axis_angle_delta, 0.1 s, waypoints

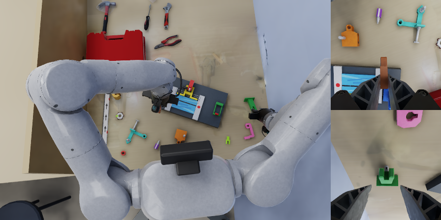R 286 -426 73, 58 -3 -81, 5 100 0, 40. L 314 38 201, -6 2 -100, 37 93 -1, 10. Camera 22 50 1057, 30 -3 -95, -10 -99 0

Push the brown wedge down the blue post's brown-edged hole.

right position: 0.0 0.0 0.0; rotation: 0.23 -0.25 -0.94 0.1; gripper: 4.0
left position: 1.4 -0.1 1.7; rotation: -0.39 -0.92 -0.05 13.1; gripper: 0.0
